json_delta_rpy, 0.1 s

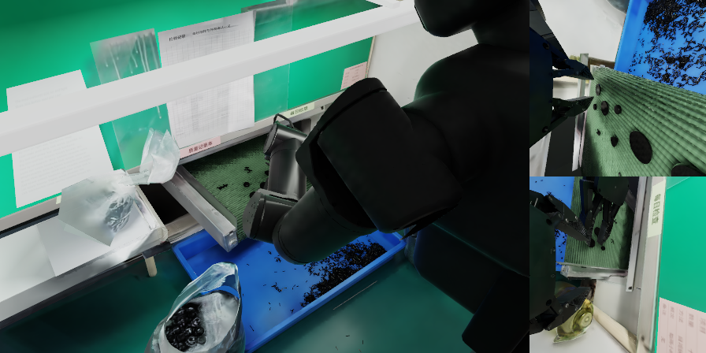R 484 -228 246, 80 13 -59, 16 -99 1, 103. L 512 -148 207, 29 -69 -67, 92 39 0, 41. Camera -180 503 942, 62 -44 -64, -58 -81 0

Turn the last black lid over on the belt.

{"left": {"position": {"x": -5.1, "y": 7.5, "z": 11.1}, "rotation": {"roll": -0.2, "pitch": -0.6, "yaw": -0.3}, "grip": 0.58}}
